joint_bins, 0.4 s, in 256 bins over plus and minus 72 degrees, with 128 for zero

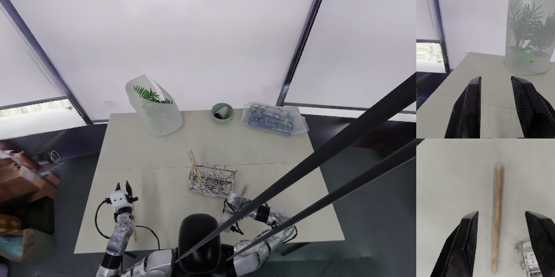R joints -61 -68 53 -39 -11 10 91, 191 -126 83, -1 0 -100, 50 87 0, 41. L joints 24 64 42 -41 -82 20 33, 289 307 248, 97 24 -8, 25 -97 3, 27. Camera -89 -15 1108, 56 -2 -83, -4 -100 0

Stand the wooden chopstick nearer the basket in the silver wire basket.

138 133 136 142 115 118 116 126 128 128 128 128 128 128 128 86
